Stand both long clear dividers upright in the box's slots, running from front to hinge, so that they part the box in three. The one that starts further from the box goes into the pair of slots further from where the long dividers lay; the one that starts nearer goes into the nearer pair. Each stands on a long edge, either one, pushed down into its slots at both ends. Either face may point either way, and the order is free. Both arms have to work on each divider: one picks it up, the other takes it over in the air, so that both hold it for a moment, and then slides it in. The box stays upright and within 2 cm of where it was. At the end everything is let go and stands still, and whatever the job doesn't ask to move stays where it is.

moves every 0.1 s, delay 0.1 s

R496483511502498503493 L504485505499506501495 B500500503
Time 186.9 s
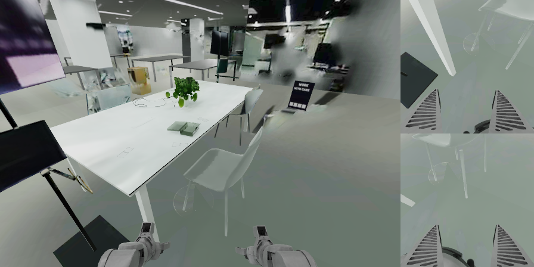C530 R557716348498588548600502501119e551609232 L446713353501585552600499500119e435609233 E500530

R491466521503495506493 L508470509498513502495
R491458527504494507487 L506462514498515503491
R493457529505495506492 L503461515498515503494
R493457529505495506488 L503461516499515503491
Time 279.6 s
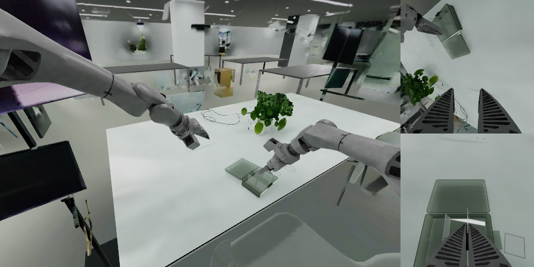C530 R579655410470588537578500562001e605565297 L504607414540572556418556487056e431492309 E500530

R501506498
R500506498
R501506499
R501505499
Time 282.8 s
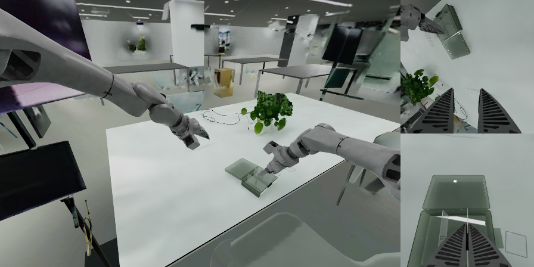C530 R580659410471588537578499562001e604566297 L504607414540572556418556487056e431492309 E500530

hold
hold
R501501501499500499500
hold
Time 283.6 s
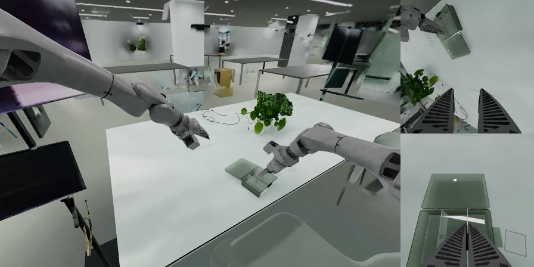C530 R581659410472589536579499562001e603566298 L504607414540572556418556487056e431492309 E500530

R500500501
hold
hold
hold
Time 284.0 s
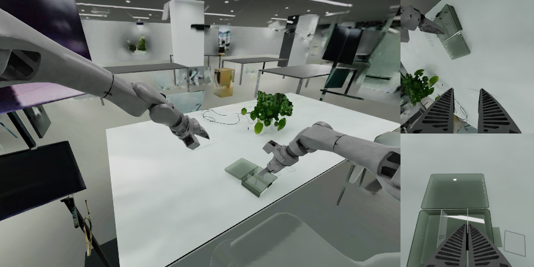C530 R581659410473589536578499562001e602566299 L504607414540572556418556487056e431492309 E500530

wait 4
R499501500
hold
R499501500501500501500
hold
R498501501
R498501501501501501500
R498501501
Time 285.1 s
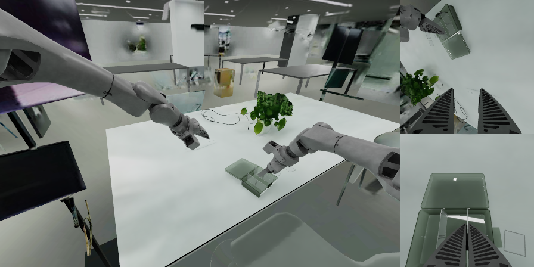C530 R581660410473589536578499562001e603566298 L504607414540572556418556487056e431492309 E500530

R497501499501500502500
R497501499
R498502500
R499499502
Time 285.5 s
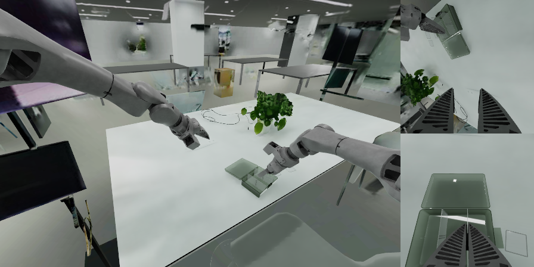C530 R581660410472589537579499562001e603567297 L504607414540572556418556487056e431492309 E500530

hold
hold
hold
hold
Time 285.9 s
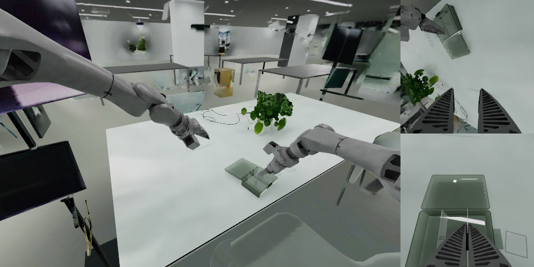C530 R580660410471588537579499562001e603567297 L504607414540572556418556487056e431492309 E500530

hold
R500502500
R500503500501500500500
R500503500
R500504500501500501500
R500503501
R501504500
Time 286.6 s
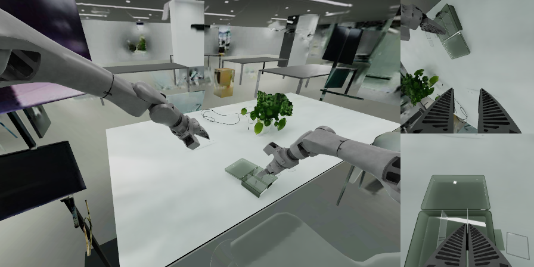C530 R580661410470587539579499562001e604568297 L504607414540572556418556487056e431492309 E500530

R501504500
R500504500
R500504500501500500500
R500504499
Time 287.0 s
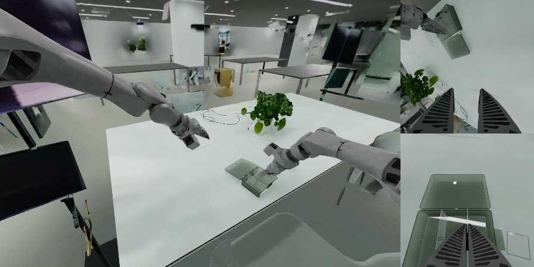C530 R580662410470587539579499562001e604568296 L504607414540572556418556487056e431492309 E500530

R500504499
R500503500
R500503501
R500504500
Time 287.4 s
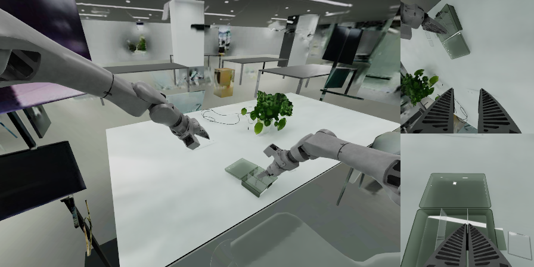C530 R580663410470587540579499562001e604569296 L504607414540572556418556487056e431492309 E500530

R500504500
R501504500
R501504500
R501504499
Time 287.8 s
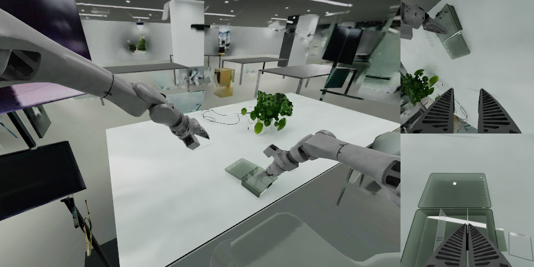C530 R580663410470587540579499562001e604569296 L504607414540572556418556487056e431492309 E500530

R501505499
R501505499
R501506499
R500500500
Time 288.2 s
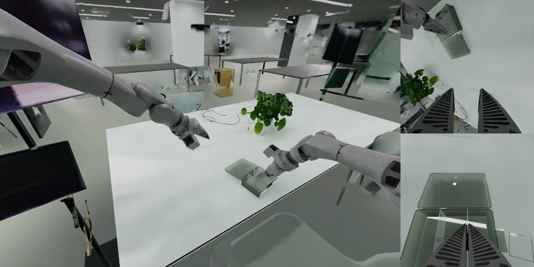C530 R580664411470586540579499562001e603569296 L504607414540572556418556487056e431492309 E500530

R500500500500500500500
hold
hold
hold
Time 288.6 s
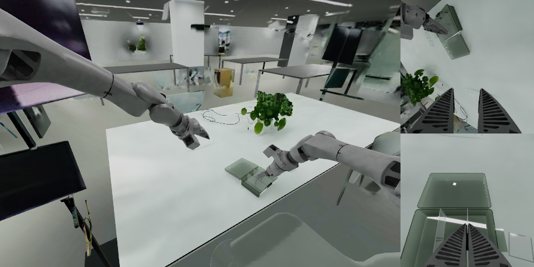C530 R580664411470586540579499561001e603569296 L504607414540572556418556487056e431492309 E500530

hold
R500501500500500500514
R500501500500500500512
R500501500500500500509
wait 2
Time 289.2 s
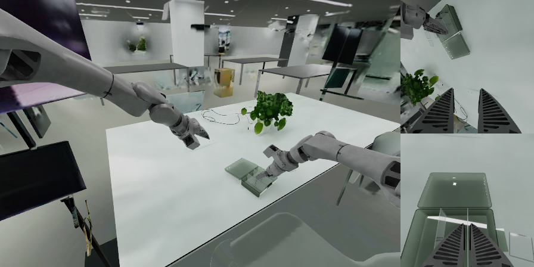C530 R580664411470586540579499562011e604569295 L504607414540572556418556487056e431492309 E500530

hold
R501495499
R501489498
R504479496500500500513
R506470496500500500513
R508462496500501500508
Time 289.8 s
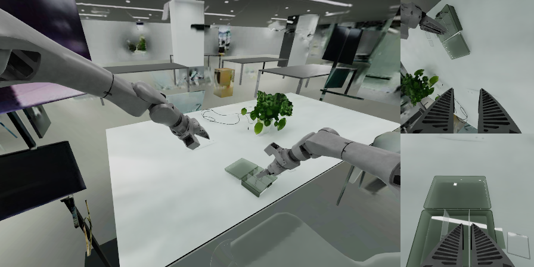C530 R580658409469586540578499562019e607567294 L504607414540572556418556487056e431492309 E500530

R507459494
R505474497
R504491500
hold
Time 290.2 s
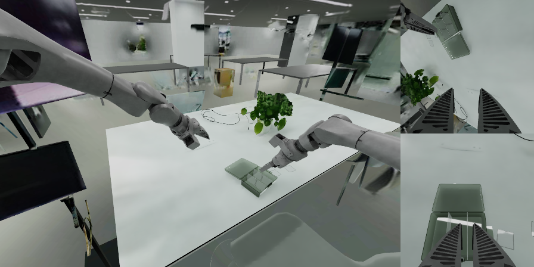C530 R582646408469586541579499561023e612562292 L504607414540572556418556487056e431492309 E500530

hold
hold
hold
hold
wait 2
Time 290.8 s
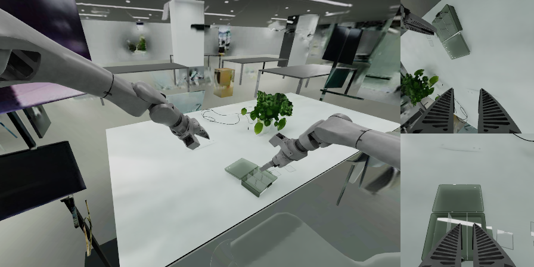C530 R582646408469586541579499561023e612562292 L504607414540572556418556487056e431492309 E500530

hold
hold
hold
hold
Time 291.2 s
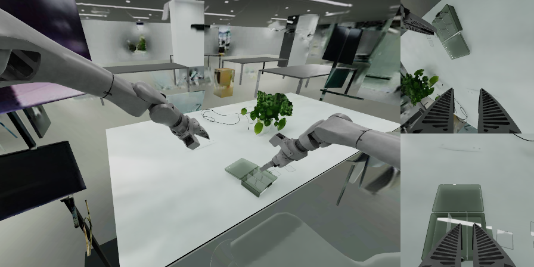C530 R582646408469586541579499561023e612562292 L504607414540572556418556487056e431492309 E500530

hold
hold
hold
hold
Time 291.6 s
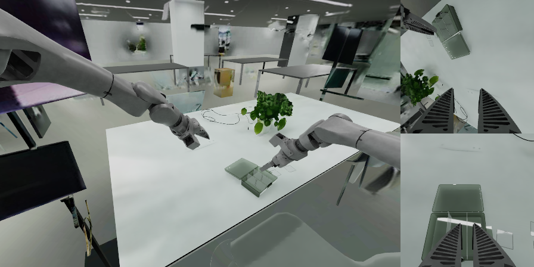C530 R582646408469586541579499561023e612562292 L504607414540572556418556487056e431492309 E500530

done
